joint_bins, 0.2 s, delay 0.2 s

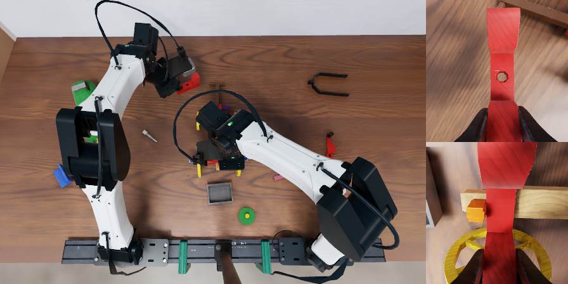R joints 44 107 76 -57 2 -48, 258 -17 90, 7 1 -100, 100 3 7, 20. L joints -5 127 103 -48 21 54, 491 141 111, 27 -37 -89, -89 -46 -8, 20. Camera 56 27 794, 34 0 -94, 0 -100 0

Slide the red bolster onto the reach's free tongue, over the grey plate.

128 128 128 128 128 128 12 121 130 136 117 133 143 12
